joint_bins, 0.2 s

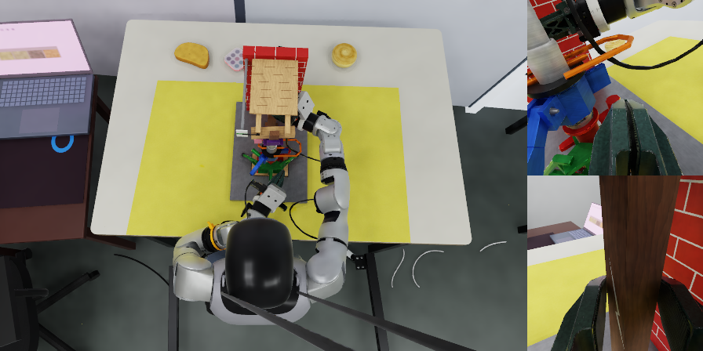R joints -78 -27 28 71 42 -3 57, 458 -34 180, 50 86 -8, 86 -51 0, 32. L joints -33 18 -53 -41 -24 50 44, 275 -58 135, 87 -49 -9, -49 -83 -27, 0. Camera -5 0 1024, 30 -1 -96, 0 -100 1

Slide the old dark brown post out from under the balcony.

136 120 127 109 130 136 125 0 128 128 128 128 128 128 128 0
